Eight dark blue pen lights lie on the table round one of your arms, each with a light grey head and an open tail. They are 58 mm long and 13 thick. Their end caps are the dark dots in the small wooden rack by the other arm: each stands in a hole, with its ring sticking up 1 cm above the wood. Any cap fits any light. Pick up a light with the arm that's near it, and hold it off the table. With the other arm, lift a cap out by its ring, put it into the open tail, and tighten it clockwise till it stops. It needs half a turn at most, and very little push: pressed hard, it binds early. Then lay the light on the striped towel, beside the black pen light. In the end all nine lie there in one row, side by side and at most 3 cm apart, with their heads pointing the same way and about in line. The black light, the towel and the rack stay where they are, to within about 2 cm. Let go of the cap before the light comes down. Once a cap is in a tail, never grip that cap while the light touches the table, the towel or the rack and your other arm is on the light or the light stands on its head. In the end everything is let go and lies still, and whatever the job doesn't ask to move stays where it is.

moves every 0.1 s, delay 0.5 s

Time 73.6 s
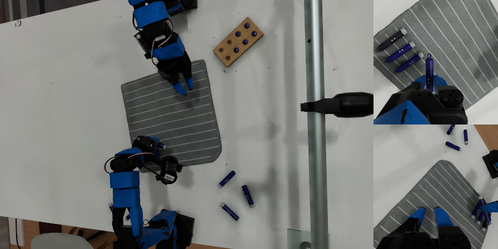C610 R452644254517574435552549570014 L429652224497599515471514405011

R511502511503487506500 L502505495497452493490
R511505513505486507500 L502504495498452493490
R510507513506487507500 L501505496497451493490
R510506513505487507500 L494508492497465495490
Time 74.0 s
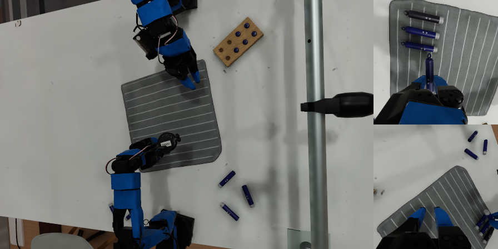C610 R457646258521579443533550580014 L429653224498599515546514413011

R510504512504486506500 L488510489497479498490
R510503512504486506500 L486513483494481498490
R510503513504486506500 L486513482493481497490
R508504511504487506500 L492519484490485497490
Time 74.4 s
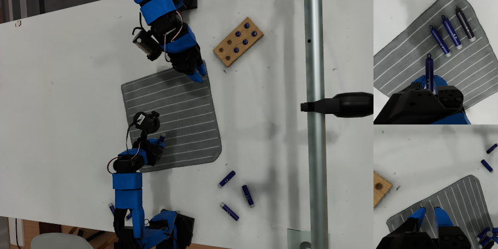C610 R460647262523584450514548587014 L429652224498599516595507471011

R507504510504490505500 L498522487489490497490
R505504509504492504500 L500522488489493497490
R504503507503493503500 L500517489491495498490
R505503508503492504500 L502514492494498499490
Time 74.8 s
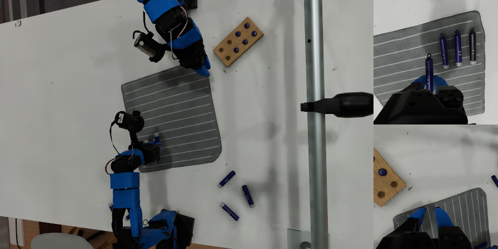C610 R464648265524587456496546589014 L426654221497599514600503502011

R506504510503490505500 L504513493495501499490
R505504510503491504500 L504512493495502499490
R504503509503491504500 L503511493496501499490
R504503509503491505500 L503511493496501499490
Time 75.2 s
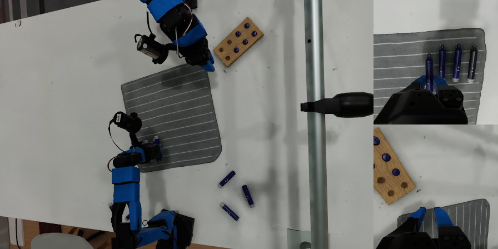C610 R466649269524590462481542589014 L423661218499600505598500519011

R505503509503491504500 L503511493495501499490
R504503508503493504500 L503510493495501499490
R502502506503496502500 L503507493496501499490
R500502504502498502500 L503506493495500499490
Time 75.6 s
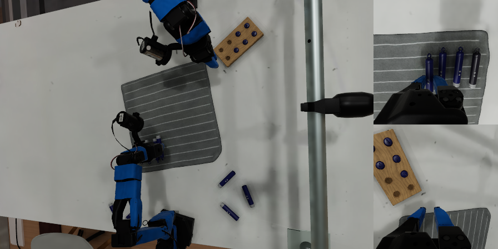C610 R468649271524591467469540586014 L423664218499600505598500521011

R500502503 L503505493495501499490
R500502503 L502505493496501499490
R500501504 L502505493496500499490
R500501503 L502504494496500499490
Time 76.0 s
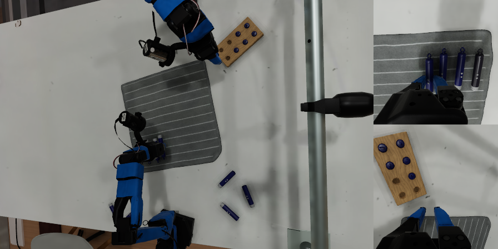C610 R470650273523593470460537584014 L424666218499600504598500520011

L501503495497501499490
L501502496
L501501498
hold
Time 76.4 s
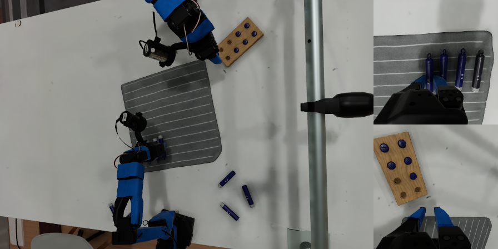C610 R470650273522593472459535584014 L424666217499600504598500520011

hold
R502501502500497501500 L507495500500503500514
R503501504501495502500 L513489502500507500513
R503502505502494503500 L509485502500513500510
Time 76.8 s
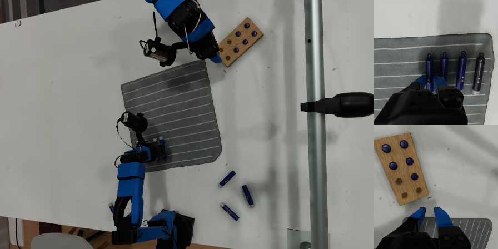C610 R470650274522594472458535584014 L424667217499600502598500520011

R503502504501494503500 L501483502502517500500
R503502504501494502500 L499482504503517500500
R503502504501494502500 L499483503502516500500
R503502505502493503500 L499488503502531500500
R503501505502493503500 L499494503502547500500
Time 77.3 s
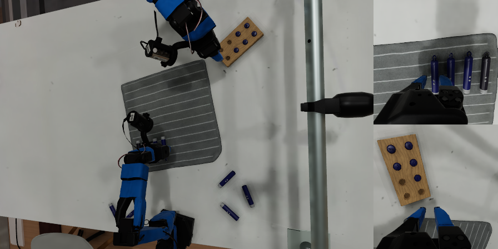C610 R470651275521594474453533582014 L428665216500600499599500512022

R503502505501494502500 L499497501501550500500
R503502505501494502500 L498498501501549500500
R502502505502494503500 L499499500501549500500
R502502505502494503500 L498498500501549500500
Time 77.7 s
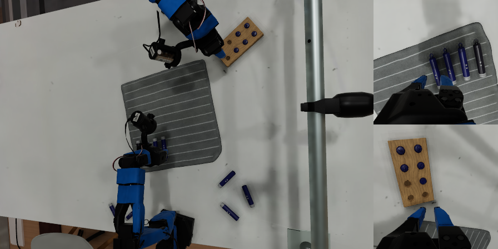C610 R472652277520595478445530578014 L428660216500600500598500482023

R503502504501494502500 L497498501501548500500
R503502504501494503500 L497498501501548500500
R502502504502493503500 L498498501501549500500
R502502505501493502500 L498498501501549500500
